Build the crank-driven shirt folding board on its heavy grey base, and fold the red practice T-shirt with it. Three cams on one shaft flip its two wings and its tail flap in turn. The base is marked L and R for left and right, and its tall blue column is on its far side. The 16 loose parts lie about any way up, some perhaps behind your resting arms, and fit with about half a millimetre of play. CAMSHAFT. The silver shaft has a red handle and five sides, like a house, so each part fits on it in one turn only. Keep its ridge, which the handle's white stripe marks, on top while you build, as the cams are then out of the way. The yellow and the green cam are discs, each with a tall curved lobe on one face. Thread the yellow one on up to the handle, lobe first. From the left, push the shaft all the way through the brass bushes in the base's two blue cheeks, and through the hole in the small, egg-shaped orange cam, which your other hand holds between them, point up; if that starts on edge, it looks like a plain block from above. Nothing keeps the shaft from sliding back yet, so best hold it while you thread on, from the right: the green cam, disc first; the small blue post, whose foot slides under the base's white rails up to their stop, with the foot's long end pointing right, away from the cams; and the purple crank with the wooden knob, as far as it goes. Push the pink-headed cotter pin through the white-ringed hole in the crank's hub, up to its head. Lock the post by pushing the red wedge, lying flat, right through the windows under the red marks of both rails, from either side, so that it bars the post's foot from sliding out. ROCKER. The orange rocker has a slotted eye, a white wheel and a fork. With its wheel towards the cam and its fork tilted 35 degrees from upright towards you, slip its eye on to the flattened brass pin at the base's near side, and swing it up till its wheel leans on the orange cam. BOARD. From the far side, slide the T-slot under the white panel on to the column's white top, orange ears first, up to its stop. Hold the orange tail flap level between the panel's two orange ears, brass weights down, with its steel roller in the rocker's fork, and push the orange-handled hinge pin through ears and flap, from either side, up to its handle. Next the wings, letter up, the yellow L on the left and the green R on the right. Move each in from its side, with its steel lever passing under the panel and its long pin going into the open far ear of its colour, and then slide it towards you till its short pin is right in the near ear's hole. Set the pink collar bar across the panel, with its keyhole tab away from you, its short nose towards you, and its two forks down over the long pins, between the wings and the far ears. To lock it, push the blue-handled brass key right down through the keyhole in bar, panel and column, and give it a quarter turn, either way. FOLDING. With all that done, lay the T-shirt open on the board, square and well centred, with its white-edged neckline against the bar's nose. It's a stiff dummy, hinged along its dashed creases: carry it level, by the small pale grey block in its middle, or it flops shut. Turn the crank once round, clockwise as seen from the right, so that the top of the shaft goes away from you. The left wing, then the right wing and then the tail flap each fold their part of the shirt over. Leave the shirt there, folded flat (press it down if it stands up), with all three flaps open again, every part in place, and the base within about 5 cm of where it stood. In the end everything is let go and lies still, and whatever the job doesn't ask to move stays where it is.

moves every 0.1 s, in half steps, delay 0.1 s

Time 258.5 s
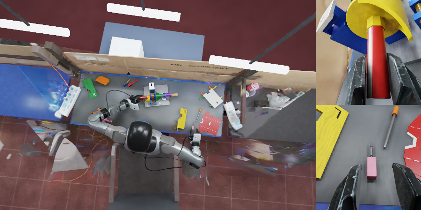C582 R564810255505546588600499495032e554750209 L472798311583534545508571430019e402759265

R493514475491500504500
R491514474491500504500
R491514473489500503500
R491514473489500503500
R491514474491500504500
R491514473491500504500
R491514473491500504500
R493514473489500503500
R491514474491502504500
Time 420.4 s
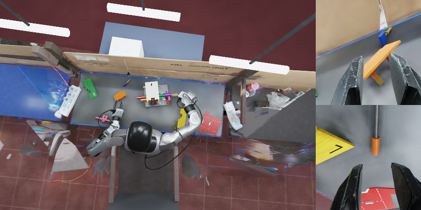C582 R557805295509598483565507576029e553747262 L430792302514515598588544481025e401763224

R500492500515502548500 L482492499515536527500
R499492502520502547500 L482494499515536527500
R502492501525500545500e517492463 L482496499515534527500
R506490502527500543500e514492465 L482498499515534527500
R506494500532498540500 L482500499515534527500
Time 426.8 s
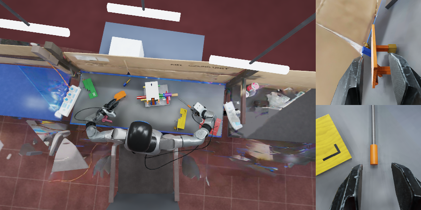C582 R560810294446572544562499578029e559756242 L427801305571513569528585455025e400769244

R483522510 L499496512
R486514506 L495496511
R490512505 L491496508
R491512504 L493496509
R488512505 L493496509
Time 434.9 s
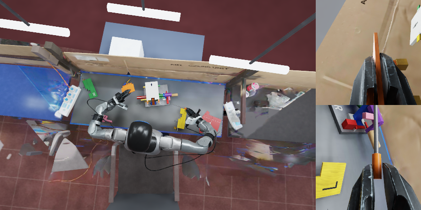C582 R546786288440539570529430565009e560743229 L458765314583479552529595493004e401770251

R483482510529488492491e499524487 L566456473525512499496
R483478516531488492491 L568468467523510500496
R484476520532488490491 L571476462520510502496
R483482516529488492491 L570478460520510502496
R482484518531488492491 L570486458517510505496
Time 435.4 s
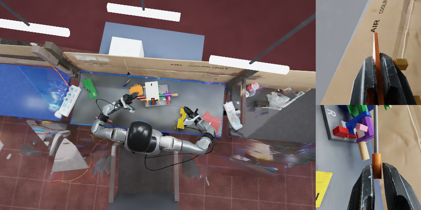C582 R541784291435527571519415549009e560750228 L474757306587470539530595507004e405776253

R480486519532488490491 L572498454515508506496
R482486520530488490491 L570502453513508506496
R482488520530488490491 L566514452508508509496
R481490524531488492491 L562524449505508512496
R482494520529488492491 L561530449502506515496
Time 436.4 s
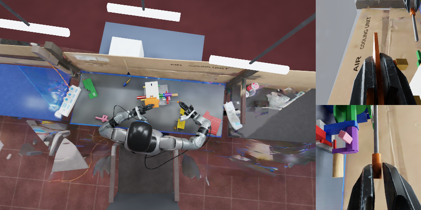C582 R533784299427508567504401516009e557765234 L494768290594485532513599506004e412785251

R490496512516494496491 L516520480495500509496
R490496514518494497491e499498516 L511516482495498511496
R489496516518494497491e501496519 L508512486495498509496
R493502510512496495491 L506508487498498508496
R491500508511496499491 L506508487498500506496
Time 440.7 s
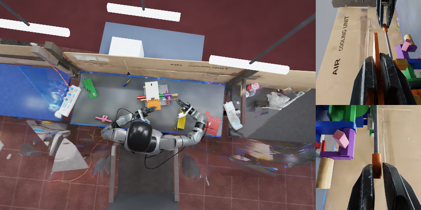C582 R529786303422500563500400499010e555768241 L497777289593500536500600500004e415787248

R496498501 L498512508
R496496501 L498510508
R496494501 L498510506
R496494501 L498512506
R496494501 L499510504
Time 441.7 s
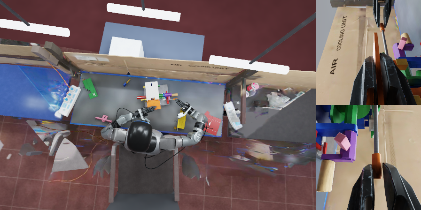C582 R528786304422501562499400500010e555768241 L497780290593500536500600500004e415787248

R499494502
R499494502
R499494502
R499494502
R499494502
R500496500
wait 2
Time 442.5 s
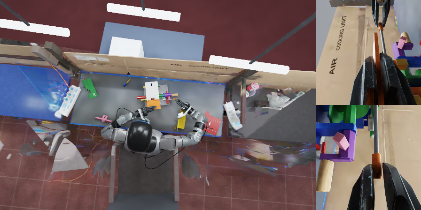C582 R528785304422500562500400499010e555768241 L497780290593500536500600500004e415787248

hold
L500500500
L501502498
L501506498
L501510498
L501510498
L501508498
L501508498
L501510498
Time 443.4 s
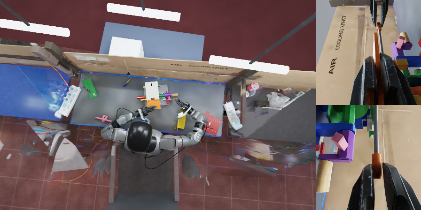C582 R528785304422499562500400499010e555768241 L497781290593500536500600501004e415787248

L501510498
L501510498
L501510498
L501512496
L502516494
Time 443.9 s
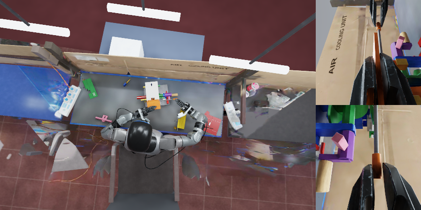C582 R528785304422499562500400499010e555768241 L497782290593498536501600501004e415787248

L501516496
L501516496
L501516496496500505496
L501516496496500505496
L501516496496500505496
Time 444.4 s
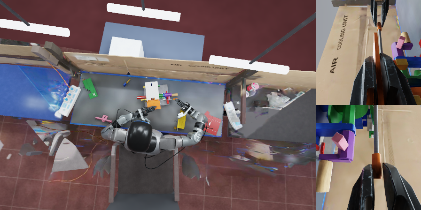C582 R528785304422499562500400499010e555768241 L497782290593497536503600502004e415787247

L501516496496500505496
L501516496496500505496
L501516496494500505496
L499516496494500505496
L499516496494500505496
L499514496496500505496
L501514496496500505496
L501516496496500505496
L501516496496500505496
L499516496496500505496
L499516496494500505496
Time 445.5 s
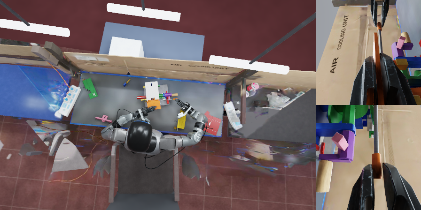C582 R528785304422499562500400499010e555768241 L497782290593496537503600502004e415788247

L499516496496500507496
L501516496496500507496
L501514496496500507496
L501514496496500505496
L501514496496502505496
L501514496496502505496
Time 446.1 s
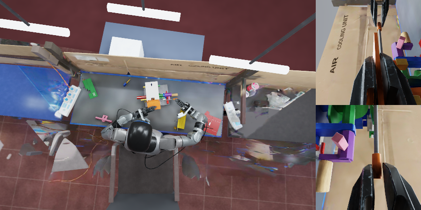C582 R528785304422499562500400499010e555768241 L497782290593497537503600502004e415788247

L499516496496500505496
L499514498494500505496
L499516498494500505496
L501516498496500505496
L501514498496500505496
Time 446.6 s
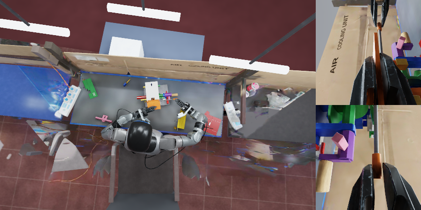C582 R528785304422499562500400499010e555768241 L497782290593496537503600502004e415788247

L501502498498500501496
L500490500501500498496
L500486500
L500484500
L501486498498500501496
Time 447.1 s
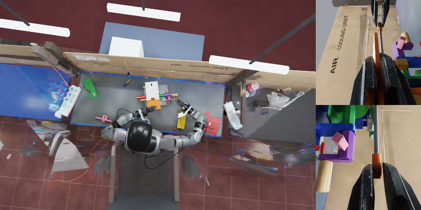C582 R528785304422499562500400499010e555768241 L497781290593496536503600502004e415787247

L501492498494500507496
L501494498496500505496
L501494498
L500498500
L500498500
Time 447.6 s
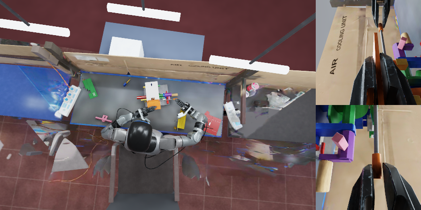C582 R528785304422499562500400499010e555768241 L497780290593500536500600501004e415787248

hold
L498500499
L496502501498500501496
L496504501
L498508499
L500510500
L500510500
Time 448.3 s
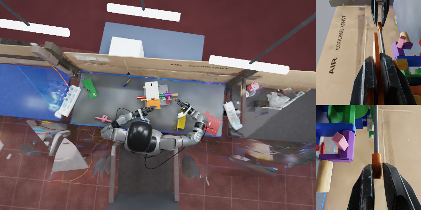C582 R528785304422499562500400499010e555768241 L496781290593500537500600500004e414787248

L501510498
L501510498
L501510498
L501508498
L501510498
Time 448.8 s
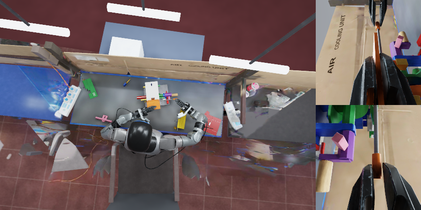C582 R528785304422499562500400499010e555768241 L496782290593500537500600500004e414787248

L501510496
L502510494
L502508494
L501506496
L501504498
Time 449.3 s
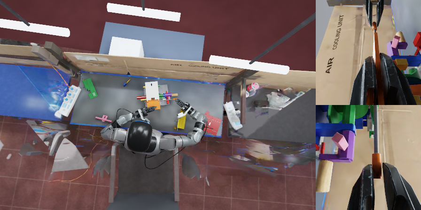C582 R528785304422499562500400499010e555768241 L496784290593500537500600500004e414787247

L501504498
L501504496
L501502496
hold
hold
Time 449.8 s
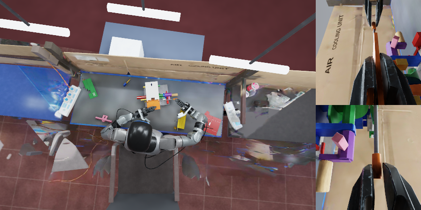C582 R528785304422499562500400499010e555768240 L496784290593500537500600500004e414787247

hold
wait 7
R496500499
R494500498501500502491
R494498500
R496494501
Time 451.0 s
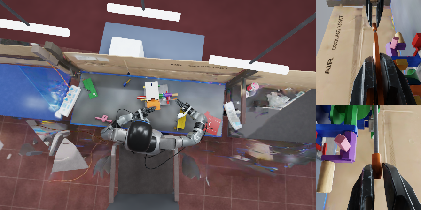C582 R527786303422500562499400499010e555768240 L496784289593501536500600500004e414787247

R498496501
hold
hold
hold
hold
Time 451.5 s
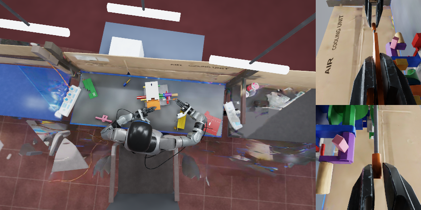C582 R527786303422499562500400499010e555768240 L496784289593501536500600500004e414787247

hold
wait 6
R496498501
R494498500
R492496500
R492498498
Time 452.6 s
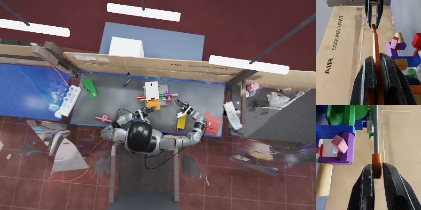C582 R526786304422499562501400499010e554769240 L496784289593501536500600500004e414787247

R494498498
R494498498
R494498498
R494498498
R492498498
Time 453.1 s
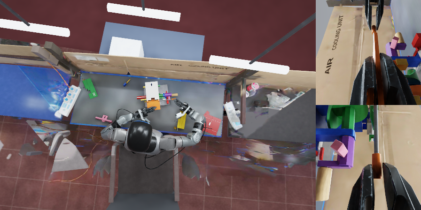C582 R525786304422499562501400499010e554769239 L496784289593501536500600500004e414787247

R492498498
R492498498
R494498498
R494498498
R494498498
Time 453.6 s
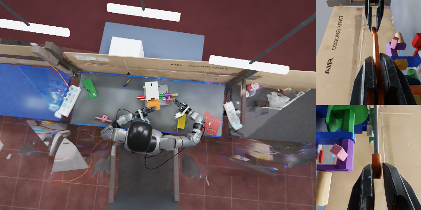C582 R523786303422499562501400499010e554770239 L496784289593501536500600500004e414787247

R492498498
R492498498
R492498498
R494498498
R497498497
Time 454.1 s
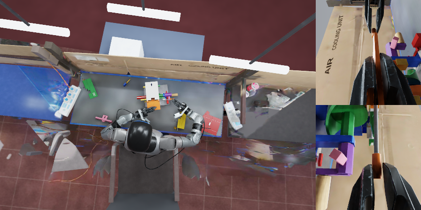C582 R522785303422499562501400498010e554771238 L496784289593501536500600500004e414787247

hold
hold
hold
hold
hold
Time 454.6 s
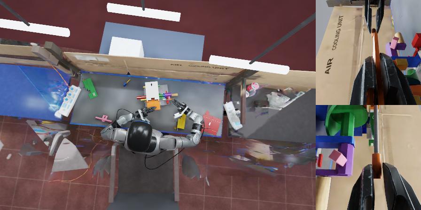C582 R522785303422499562500400498010e554771237 L496784289593501536500600500004e414787247

hold
hold
R494498498
R490498499
R486498498
R486498498
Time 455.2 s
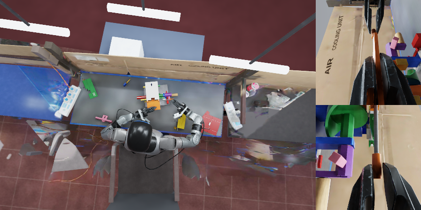C582 R521785303422499563500400498010e553771236 L496784289593501536500600500004e414787247

R485500496
R484498497
R484498497
R484498497
R482498497
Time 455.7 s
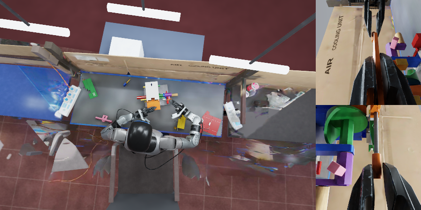C582 R518785303422499563500400498010e553772235 L496784289593501536500600500004e414787247

R482498497
R482498497
R482498497498498501491
R482500497
R482500497
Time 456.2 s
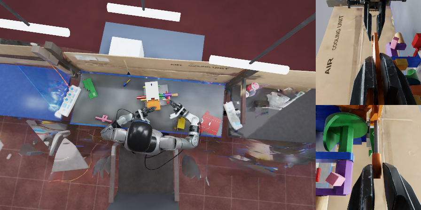C582 R515785302422499563500400499010e552774234 L496784289593500536500600500004e414787247

R480500496
R480500496
R480500496
R480500496
R480500496
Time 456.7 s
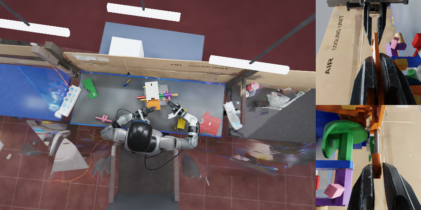C582 R511785302422499563500400499010e551775233 L496784289593500536500600500004e414787247

R480500496
R480500496
R480500496
R483500495
R485500496
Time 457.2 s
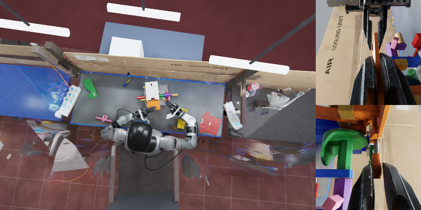C582 R508785302422499563500400499010e550776232 L496784289593501536500600500004e414787247

R487500496
R488500497
R489500495
R489500495
R485500496
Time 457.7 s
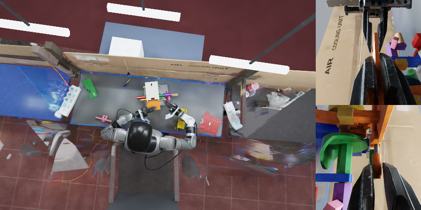C582 R507785301422499563500400499010e549777232 L496784289593501536500600500004e414787247

R480500496
R483500495
R483500495
R487500494
R489500495
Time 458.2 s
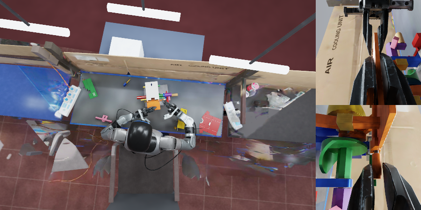C582 R505785301422499563500400499010e549777231 L496784290593500537500600500004e414787247

R489500495
R489500495
R487500494499496502491
R489500495
R489500495
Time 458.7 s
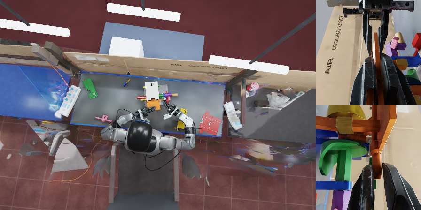C582 R505785301422499563500400499010e549778231 L496784289593501536500600500004e414787247

R495500496
R499500498500498500491
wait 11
R499500502500502500491
R503502505
R503502503500502500517
R503502503500502500517
R514502494501502498513
R527504485
R543506473
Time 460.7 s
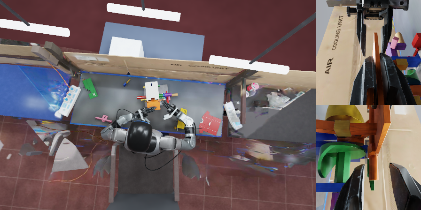C582 R505785299421498562501400499025e550776230 L496784289593501536500600500004e414787247

R553506469
R555500491485510494535
R554494514469514491535
R555486526459520492521
R554486528456522494500
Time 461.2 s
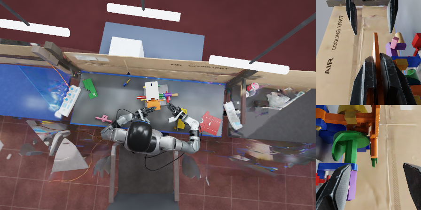C582 R515784297424511564496401513059e554768227 L496784289593501536500600500004e414787247

R552492523456522494500
R550494521456522496500
R553496517456522494500
R554498515454522493500
R553500511454522493500
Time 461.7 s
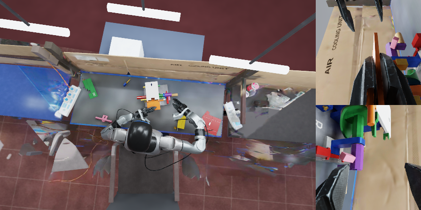C582 R525782300433537565494411545059e559755228 L496784289593501536500600500004e414787247

R553502511454522493500
R552504507456522494500
R555508505457522492500
R554512499455524489500
R553514497455524489500
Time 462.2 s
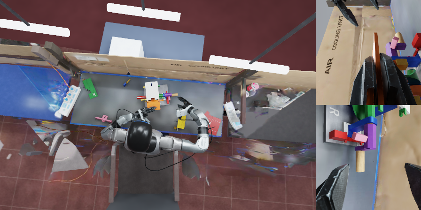C582 R533782300443560556496430571059e560745231 L496784289593501536500600500004e414787247

R551518490453524489500e500486508
R547518489455522491500
R546522484455522489500
R543520481455522489500
R539532472453524489500 L499500502501500498517
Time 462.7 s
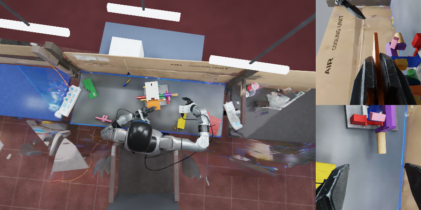C582 R540786297453579539501457590059e560742234 L496784289593501536500600500004e414787246

R536534469453524489500 L499498502501500498517
R529538465453522489500 L488500497500500500513
R522536467459518490500 L477500491
R519532470467516491500 L476498491
R519526476474512490500 L477494491
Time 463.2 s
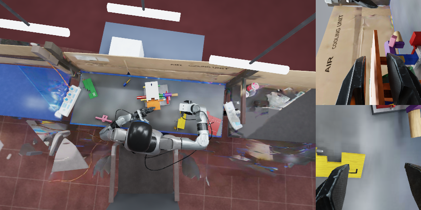C582 R543793290460590518511485598059e560743236 L493785288593501537499600500020e412785245

R516522480480510490500 L479496492
R515516485484510491500 L481498493
R514514487488508492500 L485496494
R515510492490508493500 L487496496
R513510491491506493500 L488498497
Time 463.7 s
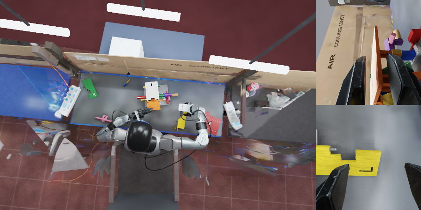C582 R543796287463592510514495599059e560744237 L490784287593500537500600500020e409782243

R512508493491508493500 L488498497
R512508493491506493500 L489498495
R512508493491506493500 L490498497
R513504498493506494500 L494498498
R513502499495506494500
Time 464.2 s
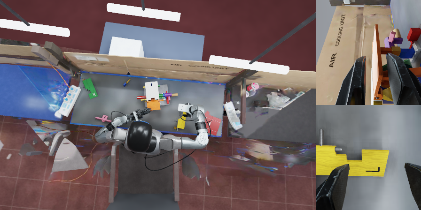C582 R543798285464593505516500599059e560744237 L488784286593500537500600500020e407781242

R514500502498504493500
R514498502500504494500
R514498502499504496500
R514498502
R514498502499504496500
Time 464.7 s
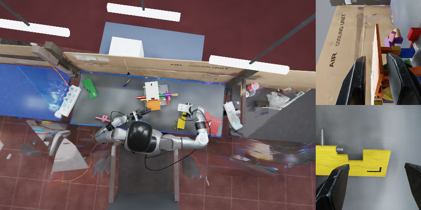C582 R543798285464593505516501599059e560744237 L488784286593500537500600500020e407780242

R514498502500504494500
R514498502500504494500
R516498503500504494500
R516498503499504496500
R516498503499504496500
R514498502499504496500
R514498502500504494500
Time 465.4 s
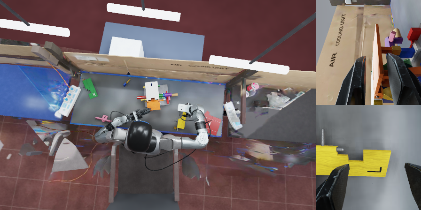C582 R543798285464593505516501599059e560744237 L488784286593500537500600500020e407780242

R514498502500504494500
R516498503500506494500
R516498503499506496500
R516498503499504496500
R516498503499504496500
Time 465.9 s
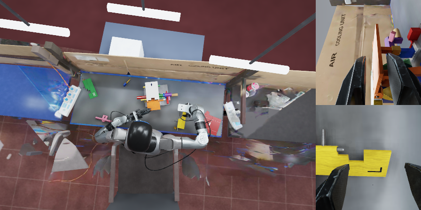C582 R543798285464593505516501599059e560744237 L488784286593500537500600500020e407780242

R516498503500504494500
R514498502499504496500
R514498502499504496500
R514498502499506496500
R513498504502504494500
R515498504500504494500
R522500502498506491500
R528502504499510489500
R526504503499510489500
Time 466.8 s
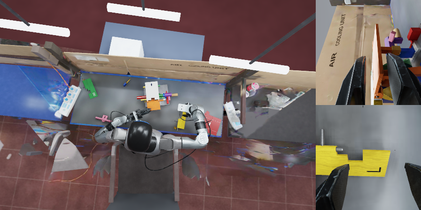C582 R543798285465594505516501599059e560744237 L488784286593500537500600500020e407780242

R522504504498508491500
R518504503500506494500
R516504503500506494500
R516504503500506494500
R514506502500504494500
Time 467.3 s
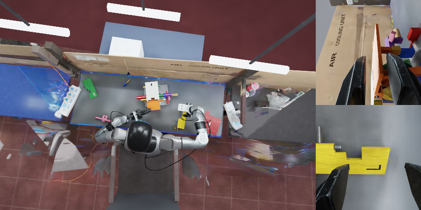C582 R544799286467594505518501598059e560745238 L488784286593500537500600500020e407780242

R512508501499504496500
R510510501
R508510500
R510510501
R508510500
